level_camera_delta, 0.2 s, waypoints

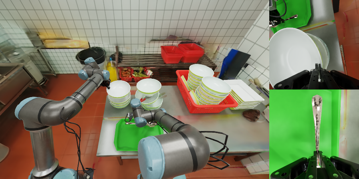R 66 915 476, 18 98 0, 0 0 100, 8. L -249 740 761, 36 93 -5, -92 36 12, 4. Camera 975, 0 71 71, 100 -1 0

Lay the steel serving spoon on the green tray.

R500525499500500500492 L499542500500500500496
